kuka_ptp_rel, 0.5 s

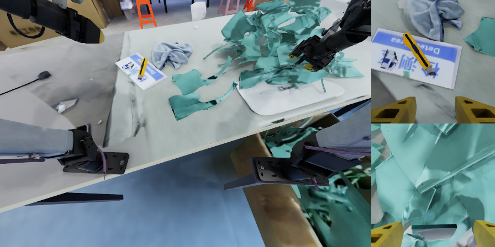R joints -22 99 68 -22 -9 19, 422 -452 108, 60 -8 -79, -51 -81 -31, 62. L joints 13 73 69 -48 31 33, 334 303 242, 63 -37 -68, -51 -86 0, 33. Camera -87 1 415, 52 4 -85, 4 -100 -2

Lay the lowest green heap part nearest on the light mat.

R: PTP_REL {A1 -0.07, A2 0.26, A3 0.49, A4 -0.48, A5 -0.12, A6 0.00}
R: GRIP(0.0)
L: GRIP(33.6)
